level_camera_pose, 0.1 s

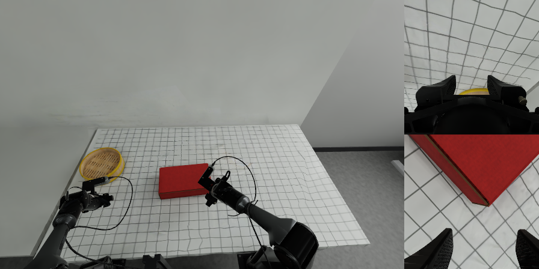R 72 786 377, -5 89 44, 56 -34 75, 55. L -439 798 319, -11 93 34, -95 0 -30, 54. Camera 910, 1 73 68, 100 -2 0
R518697344495589544556466575055 L390700330489593534405500470054

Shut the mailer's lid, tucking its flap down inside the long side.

R534695345492591540588488545056
